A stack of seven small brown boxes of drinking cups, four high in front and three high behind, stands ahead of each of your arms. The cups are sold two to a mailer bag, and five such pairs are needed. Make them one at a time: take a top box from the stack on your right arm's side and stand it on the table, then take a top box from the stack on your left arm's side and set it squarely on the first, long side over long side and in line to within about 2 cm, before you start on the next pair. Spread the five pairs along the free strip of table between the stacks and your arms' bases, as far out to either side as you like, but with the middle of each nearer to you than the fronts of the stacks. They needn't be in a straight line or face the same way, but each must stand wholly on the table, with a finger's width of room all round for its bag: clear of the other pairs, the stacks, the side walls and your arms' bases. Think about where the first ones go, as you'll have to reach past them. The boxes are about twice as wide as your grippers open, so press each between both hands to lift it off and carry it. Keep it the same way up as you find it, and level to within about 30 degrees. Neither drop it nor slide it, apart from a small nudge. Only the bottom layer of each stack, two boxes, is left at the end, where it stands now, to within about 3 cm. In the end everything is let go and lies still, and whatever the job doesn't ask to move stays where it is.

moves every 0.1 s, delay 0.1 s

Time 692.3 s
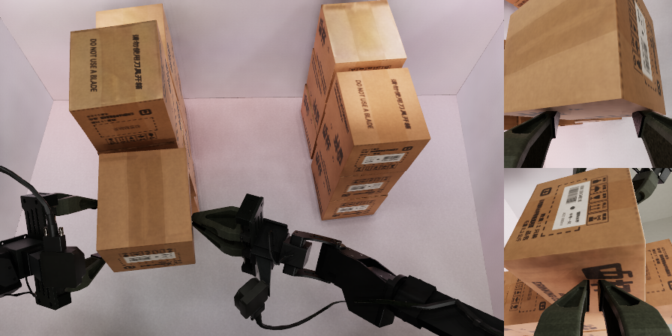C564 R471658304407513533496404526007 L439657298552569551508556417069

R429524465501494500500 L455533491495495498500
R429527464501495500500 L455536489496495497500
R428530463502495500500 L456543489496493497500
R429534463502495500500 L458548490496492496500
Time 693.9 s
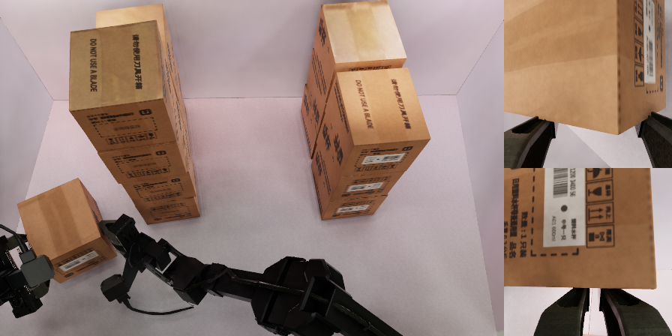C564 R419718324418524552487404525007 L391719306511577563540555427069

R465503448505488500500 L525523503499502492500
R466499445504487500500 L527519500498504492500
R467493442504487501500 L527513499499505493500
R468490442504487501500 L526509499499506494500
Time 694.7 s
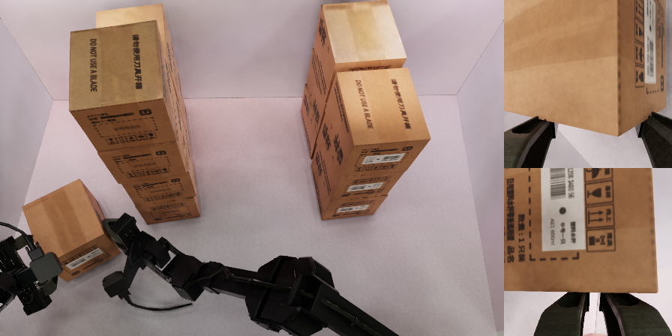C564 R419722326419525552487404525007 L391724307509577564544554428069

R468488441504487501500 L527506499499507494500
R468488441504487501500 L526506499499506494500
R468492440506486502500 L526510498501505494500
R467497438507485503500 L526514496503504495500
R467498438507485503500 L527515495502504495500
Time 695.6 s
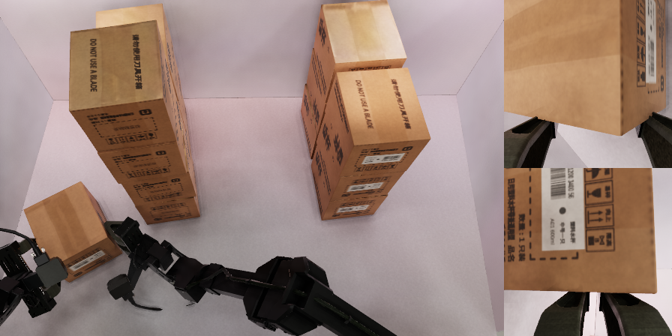C564 R419726326417521552489403521007 L391728307507574566543558431069

R498491490502496500500 L504505491499500494500
R502490493502496500500 L499505489500500495500
R507488498502497501500 L495505489500500496500
R508480499502498501500 L499501487500500497500
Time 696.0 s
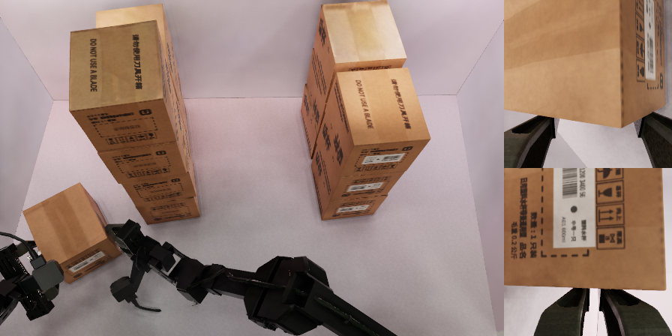C564 R420727324416522550487403521007 L390727306508574567544558431069

R509474499503499502500 L506496486
R514467497503500501500 L510489483501501499500
R518462492 L514487479501502499500
R525454490503500501500 L517482477502503500500
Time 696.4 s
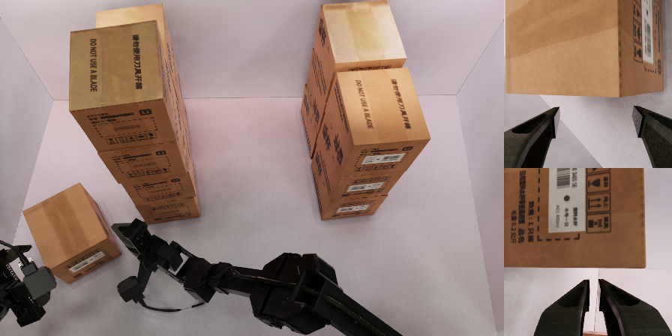C564 R424724324416522550486403520007 L388724302506573568542560431069

R532450488503501501500 L518478477503503500500
R541444489503502500500 L522473480504505500500
R548442489503502500500 L524470484504507500500
R552440492504502500500 L526467494505510499500
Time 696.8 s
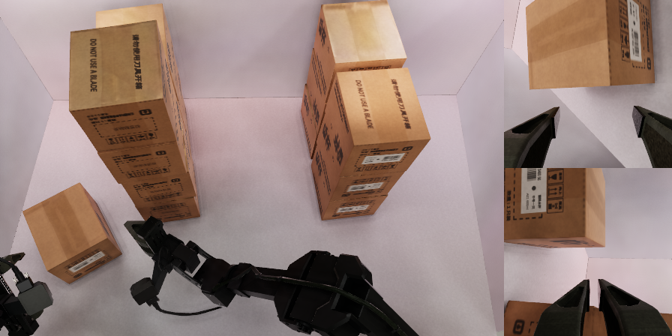C564 R436710321418523552486403520007 L391713296505570571536565433069

R554441495505502500500 L525465503506511498500
R554443499505503501500 L527462513506513496500
R554445501505504500500 L526458521507513496500
R552448506505504500500 L528455529508515494500
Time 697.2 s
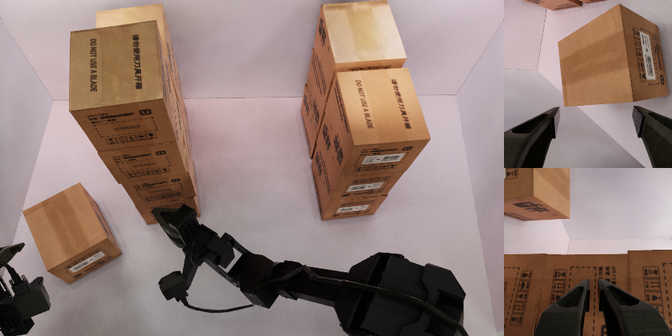C564 R457687321421519558489402517007 L398696300513564576526572436069

R549448508506504501500 L527453533508515494500
R544451513506505501500 L527452538507515493500
R539453516506506501500 L526452542506515493500
R530452521507506501500 L526454544506515492500
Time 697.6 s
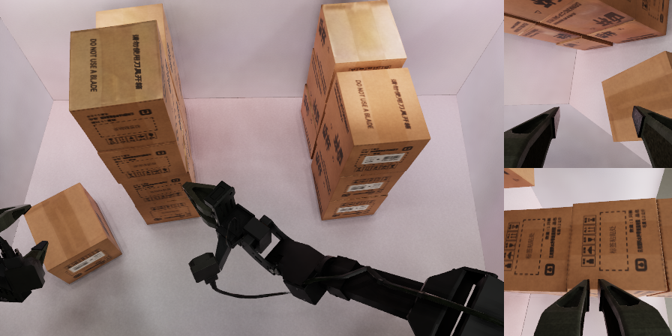C564 R473669327425514564493401512007 L407676313528554579517578440069

R522450526508505502500 L526454546506514492500
R511451532508505502500 L526454546506513493500
R504455535507504502500 L527453545506513494500
R498460532506503502500 L525457541505511495500
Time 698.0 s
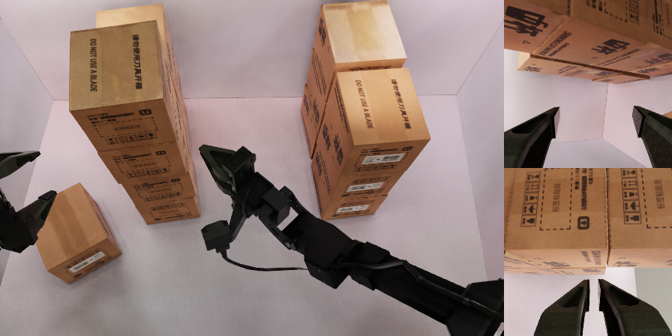C564 R478653338429507570496400506007 L416657329544545578511583446069

R494466530505503502500 L523462537505510495500
R492473525504502502500 L518470530504508496500
R490477520504501501500 L515476526503506497500
R492482514504500501500 L510484520501504497500
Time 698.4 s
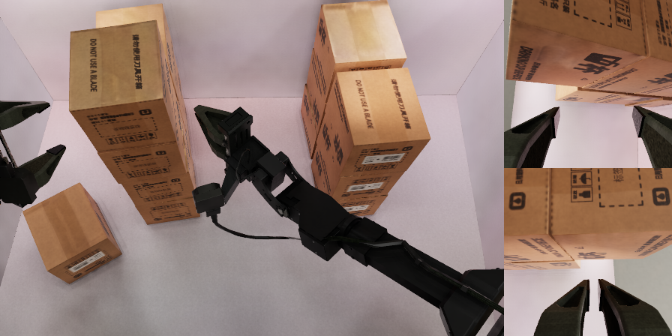C564 R477643347431502573500400503007 L423644338552538577508587452069

R494487510503500500500 L508490515500503497500
R496494505 L503499509499502497500
R497497502 L501505507498501497500
R498499501 L499508505497501498500
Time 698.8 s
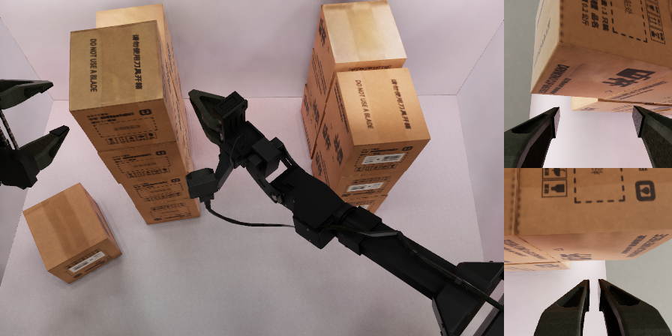C564 R475639350432500573501400501007 L425638341554535576506589454069

R499498500 L499509505497501498500
L499509505497500498500
L499509504497500498500
R498499500 L500507503
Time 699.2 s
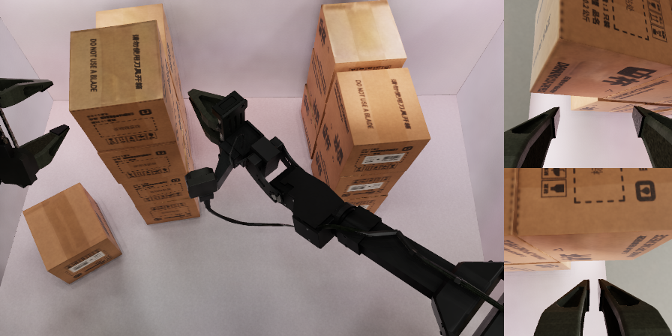C564 R475639350432500573501400501007 L425639342554536576507588453069

R499499499 L500505501
R500500500 L500503501
hold
hold
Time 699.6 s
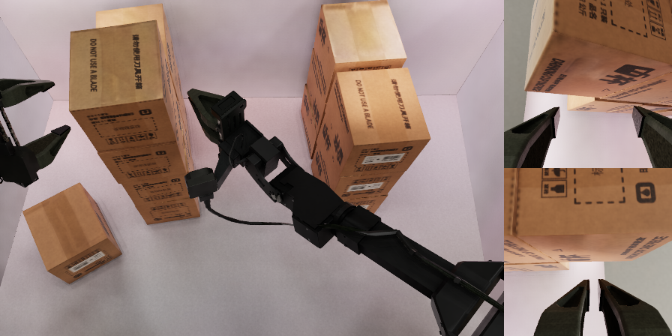C564 R475639350432500573500400500007 L425640343555536575508588452069

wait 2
R490500498 L509499501
R481499497500500501500 L518499502500501499500
R475498495 L524499501
R473498492 L524498499
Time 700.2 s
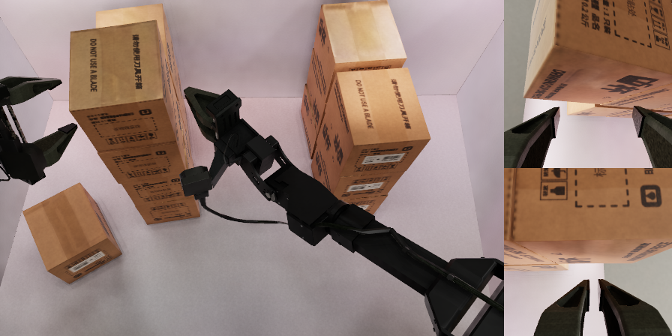C564 R472639351432499574500400499007 L428640344556536575508587452069

R468499484500497501500 L526498497501502500500
R464499475500494501500 L529499496501505500500
R466499472500493501500 L526499495501506500500
R462499465500491500500 L530499493500508499500
